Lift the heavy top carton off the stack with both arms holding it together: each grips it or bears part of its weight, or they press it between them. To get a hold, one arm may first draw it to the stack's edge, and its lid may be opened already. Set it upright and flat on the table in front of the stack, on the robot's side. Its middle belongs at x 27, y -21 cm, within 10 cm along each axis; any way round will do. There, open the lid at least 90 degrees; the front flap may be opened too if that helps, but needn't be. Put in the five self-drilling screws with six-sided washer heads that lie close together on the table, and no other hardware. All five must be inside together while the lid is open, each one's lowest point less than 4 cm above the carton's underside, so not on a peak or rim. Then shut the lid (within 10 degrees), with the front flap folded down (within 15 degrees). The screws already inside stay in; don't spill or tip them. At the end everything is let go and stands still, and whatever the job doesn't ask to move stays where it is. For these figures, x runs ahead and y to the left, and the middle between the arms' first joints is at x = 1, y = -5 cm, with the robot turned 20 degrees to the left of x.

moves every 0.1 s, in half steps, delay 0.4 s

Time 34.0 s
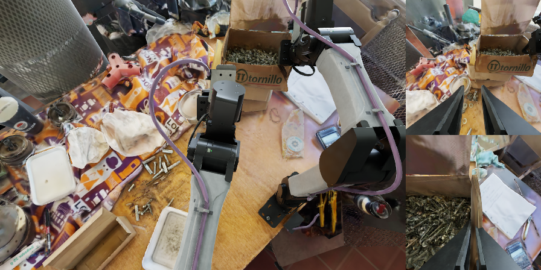C570 R565645371509582556599496490006 L508624327503555584600501496029

R476496451487486506494
R478496463490488507494
R481498479494492506494
R485500492497496505495
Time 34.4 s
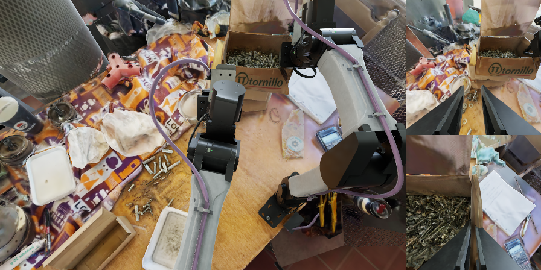C570 R565645367509584553600495491006 L508624327503555584600501496029

R488500502
R489500504
R490500503
R490500503
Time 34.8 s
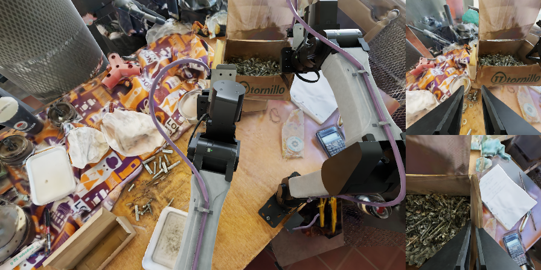C570 R563644361505587550600496497006 L508624327503554584600501496029

R490500503
R490500503
R490500503
R492500502
R493500504
R497502505
R497502505
R497500505
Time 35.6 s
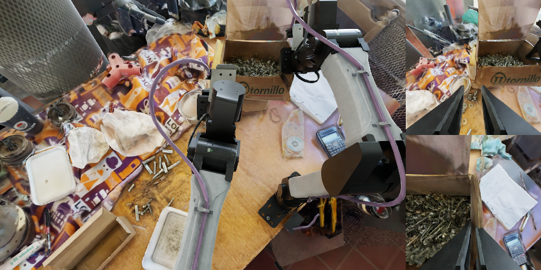C570 R562644361505587549600496498006 L508624327503554584600501496029

R497500505
R497500505
R497500505
R497500505
R497500505
R497500505
R497500505
R499502503 L503500516503502501500
R499502503 L505498530
L511498555506504500500
L513500574508506499500
L513506574506506500500
L514510569505508503500
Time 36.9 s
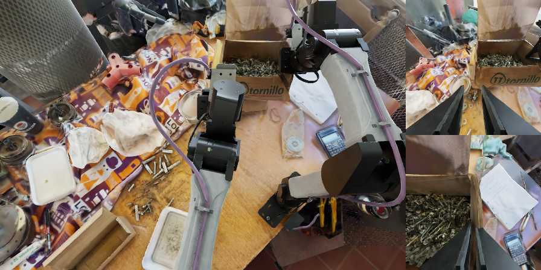C570 R562644361505587549600496498006 L508624328503554584600501496029

L505516555501506504500
L501518548
L494522540
L495526535
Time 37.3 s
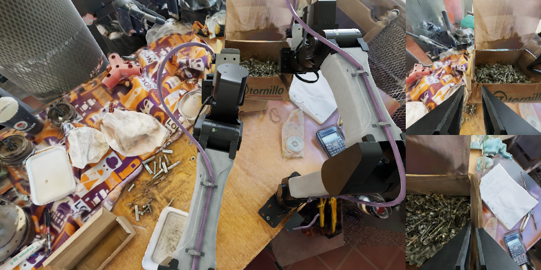C570 R562644361505587549600496497006 L512624340505550586600500494029

L493526525
L493522517
L492516507497502503494
L492508502499502503494
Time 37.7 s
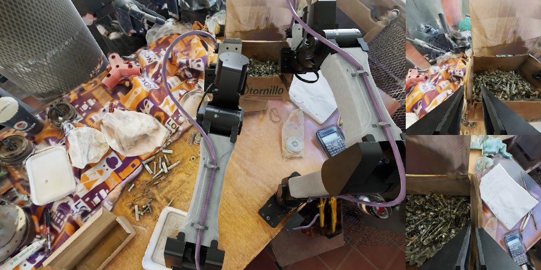C570 R562644361504587549600496497006 L513626348506549587600501493029

L492504501
L492504502
L492504502
L492504501
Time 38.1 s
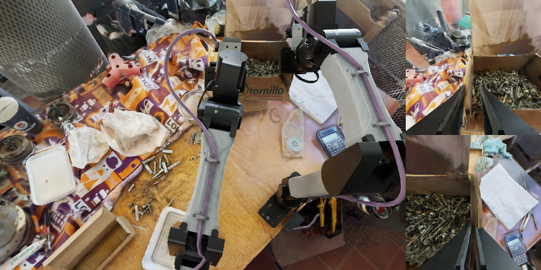C570 R562644361504587549600496497006 L513628351506550587600501493023

L492504501499500503486
L496504501498500501486
L498502501500500500494
hold
hold
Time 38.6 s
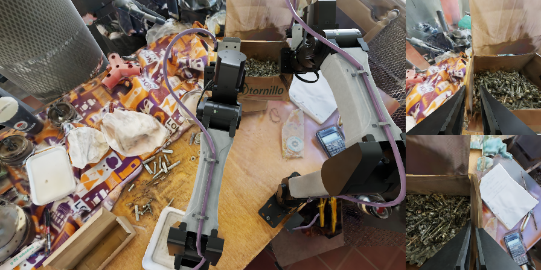C570 R562644361504587549600497497006 L512628351506550586600502493016

hold
L500502500500500500492
L500502500500500500492
L504502499499500498495
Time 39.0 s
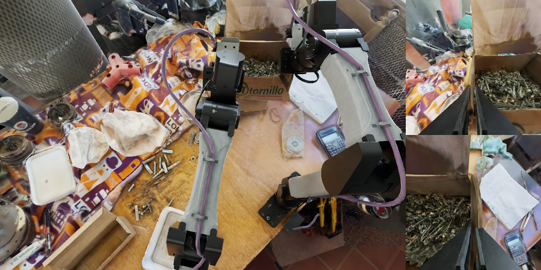C570 R562644361504587549600497497006 L512628351506550586600502492008

L502502499499500498495
L502502499499500498495
hold
hold
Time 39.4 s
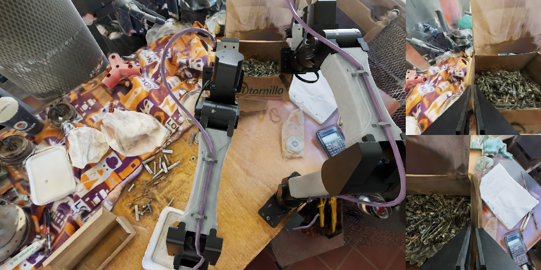C570 R562644361504587549600497497006 L512628351506550586600502492006

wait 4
R497492499503500501495 L501494496504498499495
R497486497506500500495 L499488492506498498495
R497472490513500500495 L499476484512498498495
R497458484519500500495 L496466476516498499495
R497450463523496501495 L496458449519494500495
R497444444525494500494 L496448423520490502495
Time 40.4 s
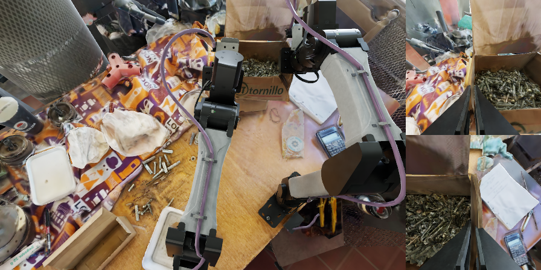C570 R562644361504587549600497497006 L512629351507549587600502491006

R497440419526492502494 L498442396520486504495
R500438408526492502494 L503438384520486504495
R506442408528492502494 L509444384522486503495
R511444415530492501494 L513450389524486503495
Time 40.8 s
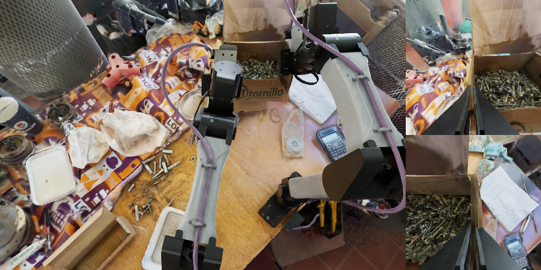C570 R561643359503585553600496501006 L511630347505544590600500494006

R515460428528490502494 L519466402522484503495
R515474436525490500494 L522480411520484504495
R520500450523488499494 L526504424516484503495
R519510462525486498494 L529516434515482501495
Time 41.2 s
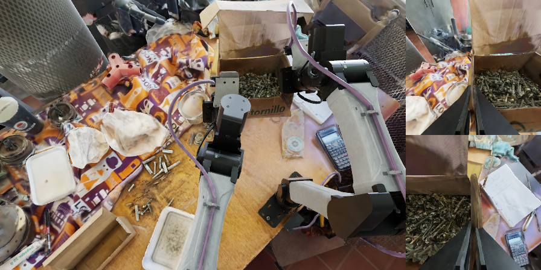C570 R558642345496583556599498510006 L510629328497540592600501503006

R518506477531484498494 L528518443519478500495
R513500488535482499494 L527514445523476499495
R508502493537478499494 L523516448523474499495
R504508494535478499494 L521522449521474500495
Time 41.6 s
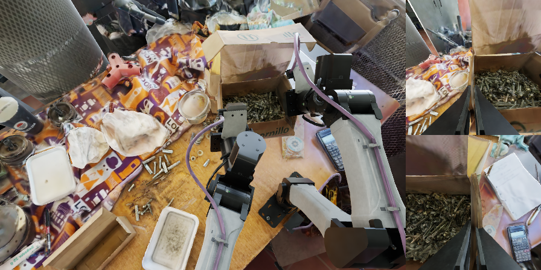C570 R561653330491585551598500517006 L514638310489541590599503510006

R504516499534480500494 L517530461519478500496
R504522505533484498494 L515538474518482498496
R505528517532490496494 L511546494518486496496
R504532524530494497494 L506550506517490495496
